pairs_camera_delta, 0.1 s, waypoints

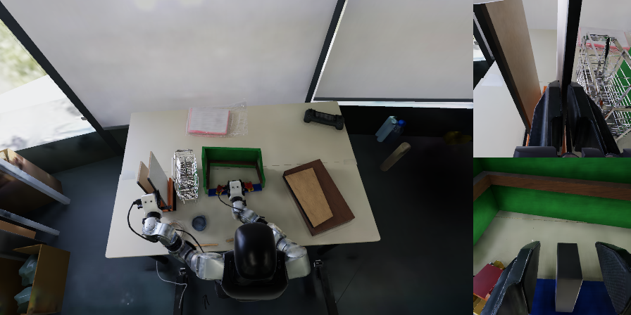R -11 116 1217, -11 -67 73, 99 -13 3, 45. L -318 137 1031, -13 -71 69, 99 -13 4, 6. Camera 1175, -2 -49 -87

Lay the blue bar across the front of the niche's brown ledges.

R: position x=-9 y=-1 z=+0 rotation rx=+1.2 ry=-0.2 rz=-0.4 grip=+1 | L: position x=-3 y=+0 z=-2 rotation rx=-0.4 ry=-0.6 rz=-0.2 grip=-6
